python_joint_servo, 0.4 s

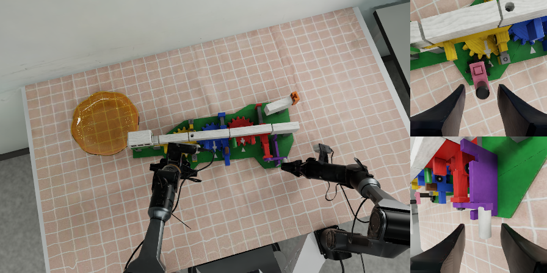R joints -22 93 -26 76 49 -68, 269 -230 67, 40 64 -65, -13 -66 -74, 43. L joints -22 99 -71 -2 45 2, 367 135 121, 30 -13 -95, -40 -91 -1, 41. Camera 167 97 1180, 25 -7 -97, -27 -96 0
right.servo_j([-0.384, 1.616, -0.452, 1.321, 0.862, -1.192])
right.gripper.move(0.043)
left.servo_j([-0.380, 1.725, -1.245, -0.040, 0.793, 0.037])
left.gripper.move(0.041)

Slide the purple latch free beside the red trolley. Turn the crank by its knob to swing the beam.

right.servo_j([-0.339, 1.646, -0.451, 1.378, 0.822, -1.231])
right.gripper.move(0.038)
left.servo_j([-0.376, 1.761, -1.233, -0.054, 0.763, 0.051])
left.gripper.move(0.036)
